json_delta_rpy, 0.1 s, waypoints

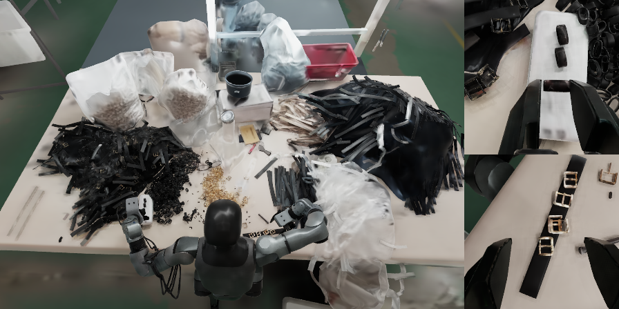R 147 -209 71, -36 54 -76, 85 53 -2, 59. L 184 414 70, 62 14 -77, 24 -97 1, 22. Camera -153 -23 1159, 52 3 -85, 6 -100 1

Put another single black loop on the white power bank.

{"right": {"position": {"x": 0.0, "y": 0.2, "z": 0.0}, "rotation": {"roll": 0.0, "pitch": -0.1, "yaw": 0.0}, "grip": 0.73}, "left": {"position": {"x": -1.6, "y": 0.5, "z": -0.8}, "rotation": {"roll": -0.2, "pitch": 0.1, "yaw": -0.4}, "grip": 0.18}}
